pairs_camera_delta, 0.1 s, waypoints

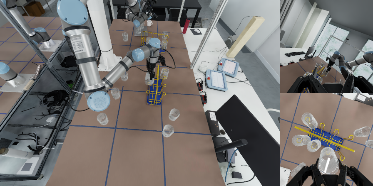R 85 -145 1005, -1 57 82, 23 80 -56, 71. L 114 -658 1030, 27 83 -48, -82 -7 -57, 88. Camera 1004, 1 -57 -82

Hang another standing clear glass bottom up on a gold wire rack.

R: position x=+1 y=+20 z=+28 rotation rx=+0.3 ry=-0.5 rz=+0.1 grip=-30 | L: position x=+0 y=-1 z=+0 rotation rx=+0.6 ry=-0.6 rz=+0.0 grip=-1
